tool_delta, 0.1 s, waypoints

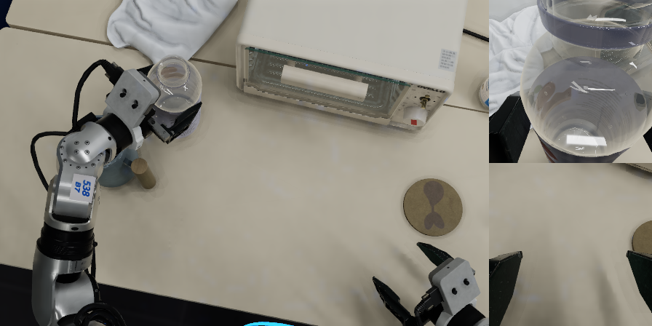R 221 863 103, -56 43 70, 81 11 58, 82. L -94 771 333, 65 34 69, 71 7 -70, 72. Camera 920, 0 96 28, 100 0 0

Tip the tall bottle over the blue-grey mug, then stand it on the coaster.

R500500499500500500500 L516499498500505503484
